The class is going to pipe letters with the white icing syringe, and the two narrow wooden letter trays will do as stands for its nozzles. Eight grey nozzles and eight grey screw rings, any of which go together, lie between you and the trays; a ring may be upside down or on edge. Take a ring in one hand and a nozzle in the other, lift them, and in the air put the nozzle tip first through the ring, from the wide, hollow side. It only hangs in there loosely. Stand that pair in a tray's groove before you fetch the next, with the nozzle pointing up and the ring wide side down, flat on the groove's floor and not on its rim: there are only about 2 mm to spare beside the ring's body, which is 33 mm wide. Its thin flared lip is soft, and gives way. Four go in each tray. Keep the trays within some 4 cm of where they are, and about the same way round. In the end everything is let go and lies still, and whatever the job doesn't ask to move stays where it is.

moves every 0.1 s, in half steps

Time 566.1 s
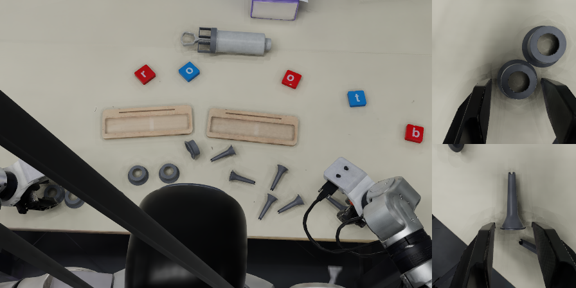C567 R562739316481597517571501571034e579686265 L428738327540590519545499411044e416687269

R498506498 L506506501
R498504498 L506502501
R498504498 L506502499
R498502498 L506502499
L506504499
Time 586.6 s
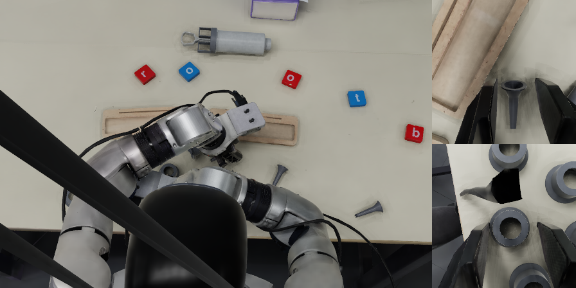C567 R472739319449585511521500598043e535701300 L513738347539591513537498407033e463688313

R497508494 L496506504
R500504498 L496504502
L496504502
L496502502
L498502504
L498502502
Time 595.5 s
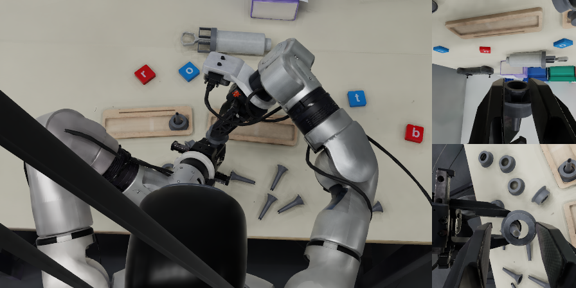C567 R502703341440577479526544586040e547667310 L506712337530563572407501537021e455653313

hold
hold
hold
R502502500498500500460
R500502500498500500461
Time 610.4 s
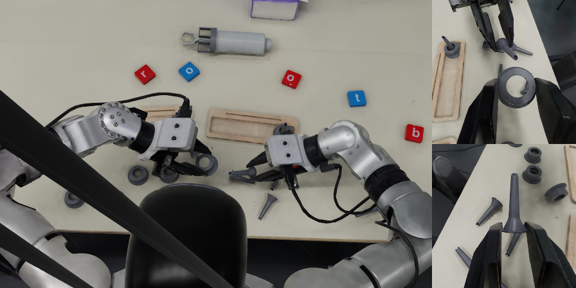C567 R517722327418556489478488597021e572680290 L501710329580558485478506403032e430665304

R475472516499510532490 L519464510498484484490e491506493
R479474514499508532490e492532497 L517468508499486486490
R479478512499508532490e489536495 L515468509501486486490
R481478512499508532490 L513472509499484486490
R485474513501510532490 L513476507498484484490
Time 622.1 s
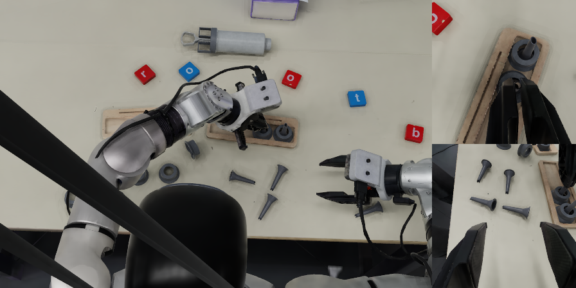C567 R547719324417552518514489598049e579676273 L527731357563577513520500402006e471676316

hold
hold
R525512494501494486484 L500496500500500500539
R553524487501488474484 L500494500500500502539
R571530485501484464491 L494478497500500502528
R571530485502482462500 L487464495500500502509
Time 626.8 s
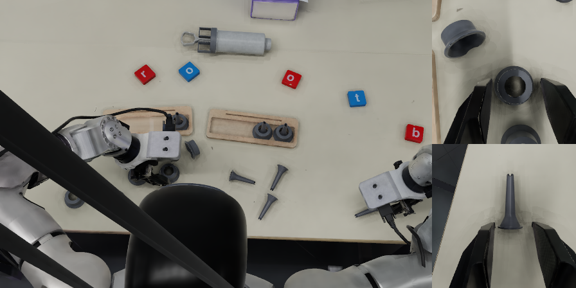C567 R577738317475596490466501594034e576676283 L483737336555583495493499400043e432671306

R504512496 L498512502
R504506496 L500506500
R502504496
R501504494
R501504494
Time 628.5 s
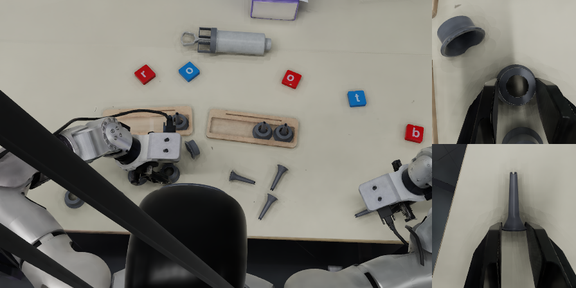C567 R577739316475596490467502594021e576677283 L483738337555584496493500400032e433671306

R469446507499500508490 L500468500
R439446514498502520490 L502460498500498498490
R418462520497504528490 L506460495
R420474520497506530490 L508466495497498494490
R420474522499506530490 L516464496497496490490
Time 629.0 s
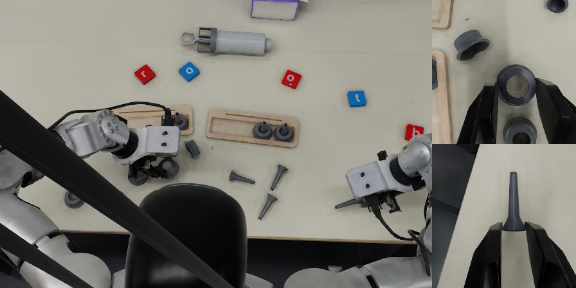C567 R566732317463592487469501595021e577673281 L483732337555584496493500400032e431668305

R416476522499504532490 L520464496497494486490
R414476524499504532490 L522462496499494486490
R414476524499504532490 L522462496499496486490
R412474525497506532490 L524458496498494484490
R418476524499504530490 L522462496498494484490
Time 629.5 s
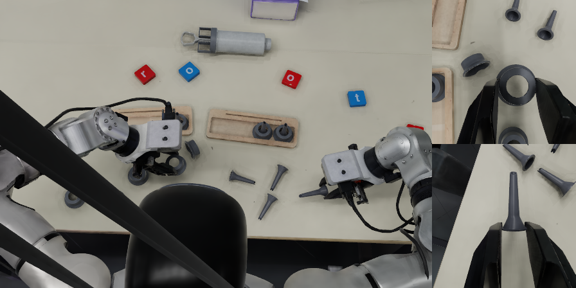C567 R548728321442580486475499597021e576675283 L487724335563578497496499400032e430665303

R418474524499506532490 L522460496496494484490
R414474524499506536490 L524458496498496484490
R424474521499504532490 L522462498499496486490
R424474519499504532490 L522462496498494484490
R420474520498506536490 L522458496498494482490
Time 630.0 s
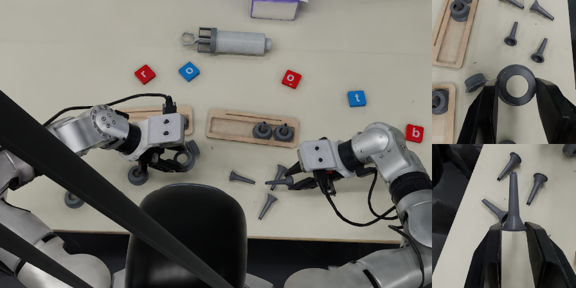C567 R532724324425564486480497598021e574678287 L491717334570571498499498400032e428664302

R431476517499506532490 L520464498499494486490
R431474519499506534490 L522460496498496484490
R424470521499506536490 L524456496498494482490
R437474518499504530490 L518466496499494486490
R446474519499506530490 L520466498501496486490
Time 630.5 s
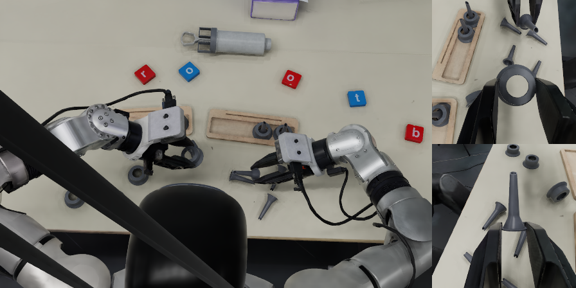C567 R518721327412545488485497599021e571684290 L494710333577564500503497400032e427663300

R445476517499506530490 L520466498501496486490
R447476517499506530490 L518464498501494486490
R457472514501506530490 L518464498502494484490e491506491
R463472514501506530490 L516468498503496486490e491508491
R467472511501504528490 L516472498503496488490
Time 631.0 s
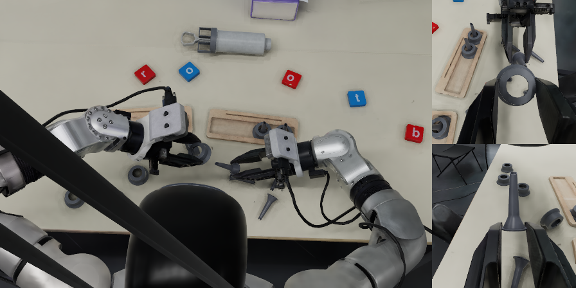C567 R510719329404526491490498599021e568689291 L498705333582557503505498400032e426663299

R473472511502504524490 L512474499503496490490
R477468508501504530490 L514472497501494486490
R478462506500506540490 L516466496502494482490
R485468508501504532490 L514472497501496486490
R493476507504502518490 L508484499501498492490
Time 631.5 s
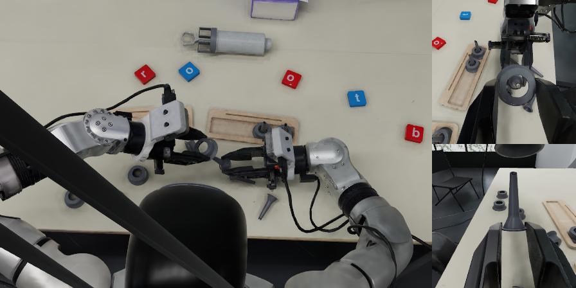C567 R506716330400507495495499600021e565694291 L500700332586550507508499400032e425663297

R495482507505500506490 L504492500
R494484503504500504490 L502492500
R494486503 L502494500
R492486501504498504490 L502494502
R494490501 L502496500
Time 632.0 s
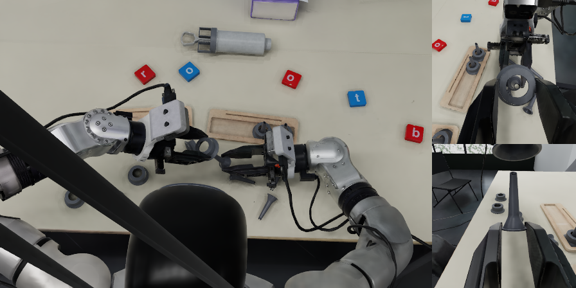C567 R506714330400505495495498600021e565694291 L500699332587549507508499400032e425663297

R496492500
R496494500
R498496500
hold
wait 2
R500494502
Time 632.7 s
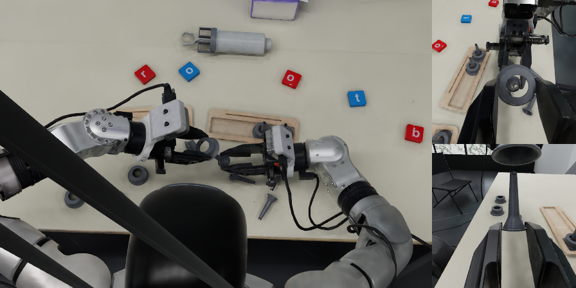C567 R506713330400505495495497600021e565694291 L500699332587549507509499400032e425663297

R498488502
R490470501
R482458502
R474450499
R471450495
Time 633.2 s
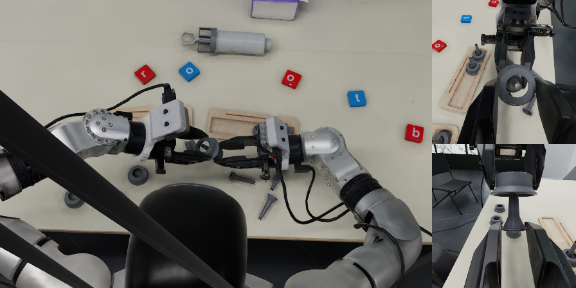C567 R502705330400505494494496600021e567690291 L500699332587549507509499400031e425663297

R482468496
R492488497
hold
hold
L500500500500500500514
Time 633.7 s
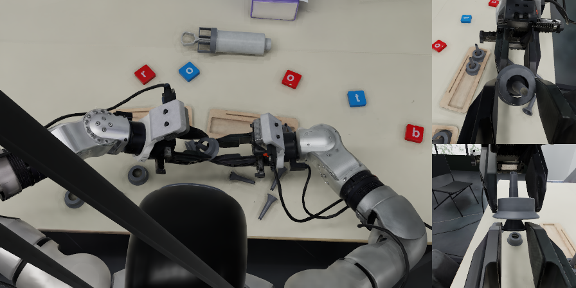C567 R500702330400505494494496600021e568688291 L500699332587549507509499400033e425663297

L498500500500500500509
L498500502498500500505
hold
hold
hold
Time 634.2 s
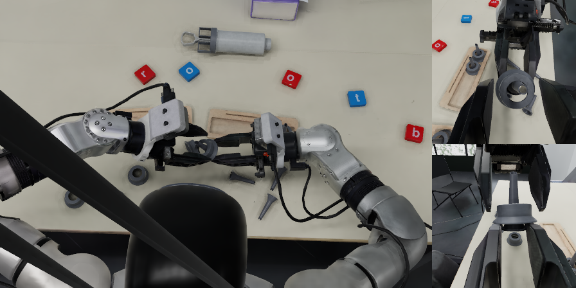C567 R500702330400505494494497600021e568688291 L500699332587548507509499400040e425663297

L492486497502498500500
L483470496504496500500
L487474495
L497488494
hold
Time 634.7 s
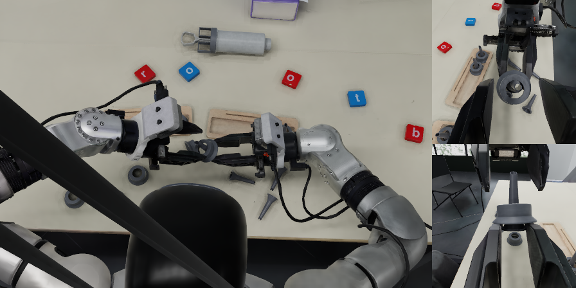C567 R500702330400505494494497600021e568688291 L498695332587548509511500401040e424661294

hold
hold
hold
L500500500500500502460
L500500500500500500460
L498500500500500500475
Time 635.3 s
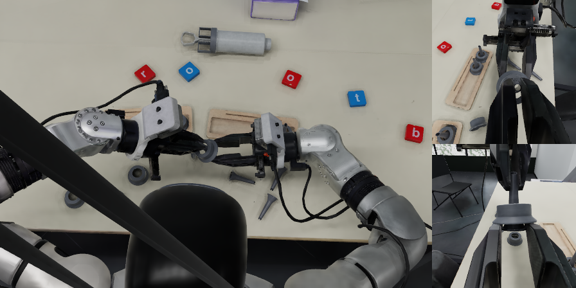C567 R500702330400505494494497600021e568688291 L498695332587549509511500401006e424661294

L500500500500500500495
hold
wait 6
R500500500500500500530
R500500500500500500530
R500500500500500500520
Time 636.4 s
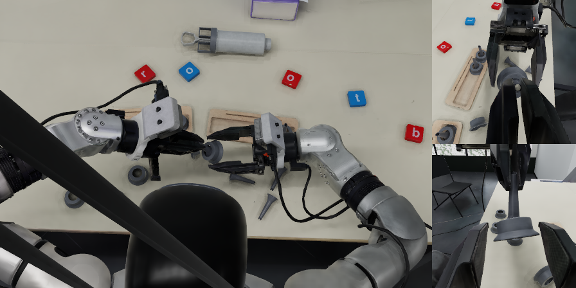C567 R500702330400505494494497600048e568688291 L498695332587549509510500401006e424661295

hold
hold
hold
hold
R530500501 L509510513500500504496
R559502502 L516522525499498510496
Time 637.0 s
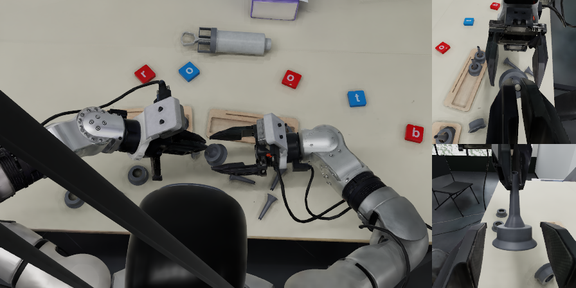C567 R503703330400505494494498600049e568687291 L500696332587549508509500400006e425661296

R564504500505496491500 L526536544498494518496
R552504499511490485500 L526546558496492524496
R542508496512486481500 L526548560497492526496
R536512495514486479500 L522548566499490526496
R536514495516486476500 L523550568499490528496
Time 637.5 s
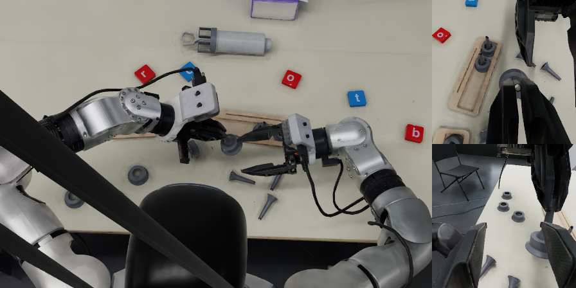C567 R514705329402517487486493599049e570685290 L508705342578562507511497401006e437663308

R533516493516486476500 L525552570499490528496
R531520493514486477500 L521548572501488528496
R529522491514486477500 L519546569501490526496
R525520494512488479500 L514538563502490524496
R520516494510490483500 L505528554502492520496
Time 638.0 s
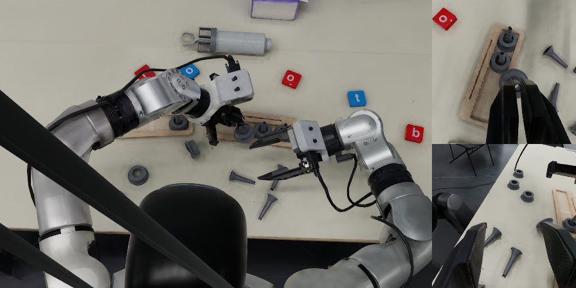C567 R519709327408533480475486596049e570683291 L516716353566575508516497401006e454666316

R518516496509492485500 L500524544504492518496
R516514496509492485500 L498522536504494516496
R514512497507492487500 L495518531504494516496
R512510499505494487500 L495514527503496514496
R510508499505496489500 L492512523503496514496
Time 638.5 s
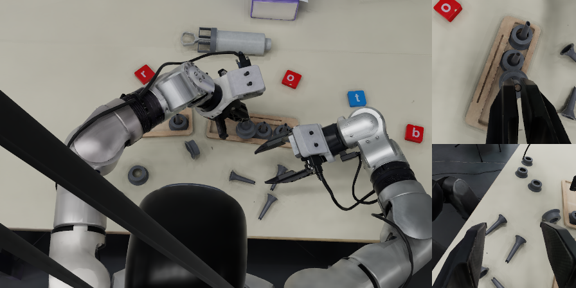C567 R522711326412542477468484594049e570682291 L519721357559580508518496402006e464669317

R508508499505496491500 L494510523505496512496
R510508499505496491500 L494510521505496512496
R508508499505494491500 L494510521505498512496
R508506499503496494500e499484508 L492508519503498512496
R504504500e499486506 L488504519505498510496
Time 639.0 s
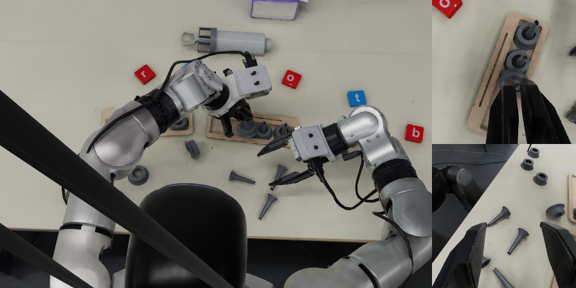C567 R523713325415547476464483592049e570681292 L520724358555583508519496402006e469670316

L487500515505498506496
L487498513505498506496
L491498511505500506496
L489498511505500506496
L495498507504500504496
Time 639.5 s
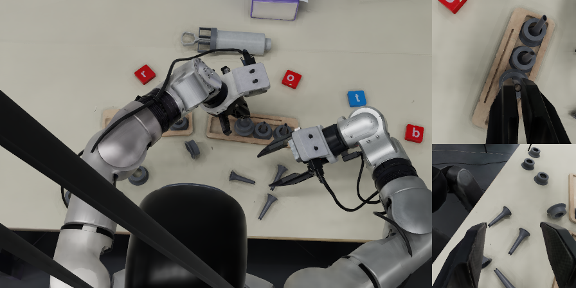C567 R523713325415547476464483592049e570680292 L519724360553584509520498402006e470671316

L496496504
hold
hold
hold
hold
L498514500
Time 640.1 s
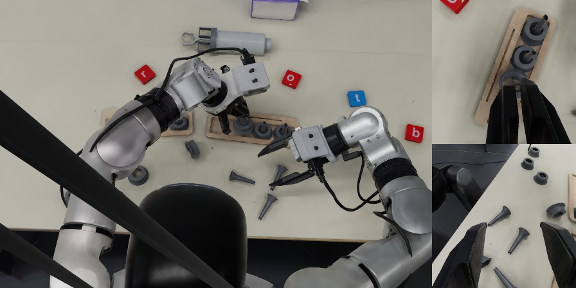C567 R523713325415547476465483592049e570680292 L518724360553584510520499402006e470670316

L496524500
L496530500
L496528500
L498520500
L499514494
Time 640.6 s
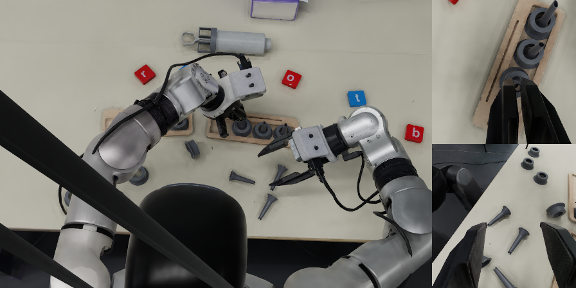C567 R523713325415547476465483592049e570680292 L517728361553584511521499402006e470673316

L499510486
L500510478
L500512484
L507514487
L505510493
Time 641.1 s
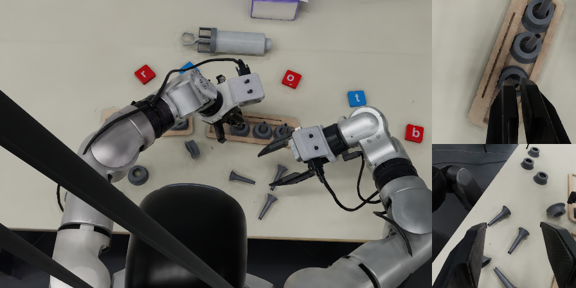C567 R523713325415547476465483592049e570680292 L516730359552585511520500402006e467673316

L506506495
L506504495
L506504495
L505504493
L505504493
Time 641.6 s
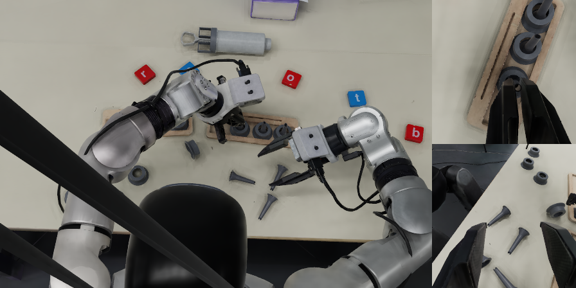C567 R523713325415547476465483592049e570680292 L516730359552585511520500402006e468673316

L504502496
L504500498
hold
hold
hold
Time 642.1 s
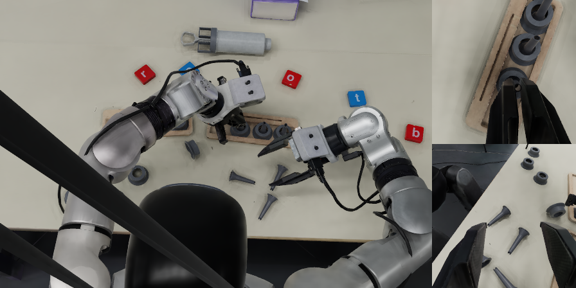C567 R523713325415547476465483592049e570680292 L517730359552584510520500402006e468673316

R504514498507492487484 L500500500500500500540
R507528493514486475484 L500500500500500500540
R511542489519480466490 L500500500500500500530
R511546485519476464500 L500500500500500500510
R509542485519476464500 L500482500
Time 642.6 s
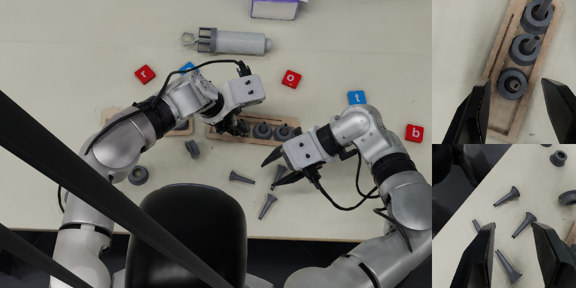C567 R525719324428565474452481585033e570678293 L517730359553584510520499402045e467673316

R509540485519476464500 L500466500
R509538485519476464500 L489464495498498502500
R511538489519476464500 L479470492498494504500
R511534489518476462500 L460490482497488510500
R509532491518478462500 L449502473495484513500
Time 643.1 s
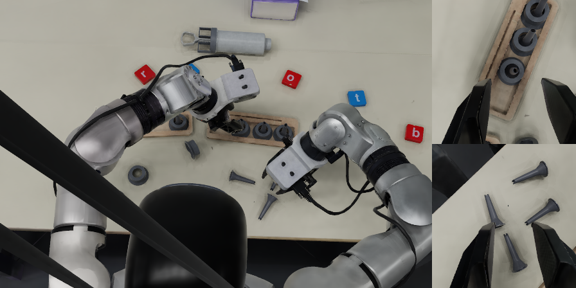C567 R527726322450583474435483574033e570675294 L513725358550586512524499403045e463669317

R509530491519478464500 L443510467493482515500
R509528493519478464500 L446510465493484515500
R508518495512484475500 L465508475495490511500
R506514495512486479500 L470508477495490509500
R504512496512486479500 L468506481497490508500
